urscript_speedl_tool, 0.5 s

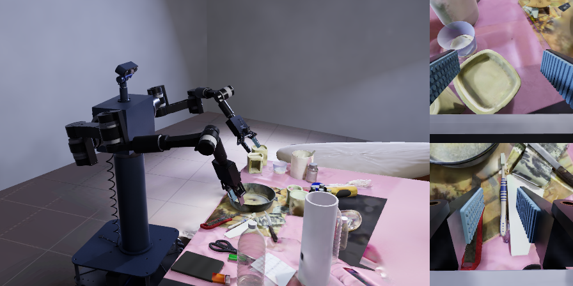R 93 765 1425, 30 91 27, 66 0 -75, 34. L 209 747 1944, 56 71 -43, -62 1 -79, 82. Base. Camera 880, 0 34 94, 100 0 0

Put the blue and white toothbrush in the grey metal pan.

speedl(in_tool([-0.066, 0.009, 0.151, -0.01, -0.01, 0.04]), a=5) # right
rq_move(148) # right
speedl(in_tool([0.000, 0.000, 0.000, 0.00, 0.00, 0.00]), a=5) # left
rq_move(0) # left
set_base([0.000, 0.000, 0.000])
